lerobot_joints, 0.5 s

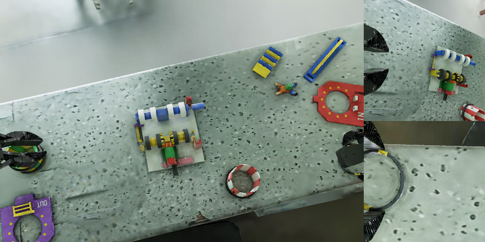R joints -98 -102 122 -102 9 -5 62, 266 -553 19, -1 -1 -100, 99 13 -1, 95. L joints -101 90 -97 -119 43 34 -61, 401 301 212, 14 -56 -82, -97 -25 0, 26. Camera 148 -13 1018, 31 -5 -95, -17 -99 0
{"right_j1.pos": -97.8, "right_j2.pos": -102.2, "right_j3.pos": 122.1, "right_j4.pos": -101.6, "right_j5.pos": 9.4, "right_j6.pos": -5.3, "right_j7.pos": 62.0, "right_grip.pos": 90, "left_j1.pos": -101.0, "left_j2.pos": 89.8, "left_j3.pos": -97.0, "left_j4.pos": -118.6, "left_j5.pos": 43.3, "left_j6.pos": 33.7, "left_j7.pos": -61.0, "left_grip.pos": 25}

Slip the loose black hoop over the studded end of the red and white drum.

{"right_j1.pos": -99.4, "right_j2.pos": -105.5, "right_j3.pos": 117.9, "right_j4.pos": -104.5, "right_j5.pos": 9.5, "right_j6.pos": -6.3, "right_j7.pos": 67.4, "right_grip.pos": 51, "left_j1.pos": -101.0, "left_j2.pos": 89.8, "left_j3.pos": -97.0, "left_j4.pos": -118.6, "left_j5.pos": 43.3, "left_j6.pos": 33.7, "left_j7.pos": -61.0, "left_grip.pos": 26}
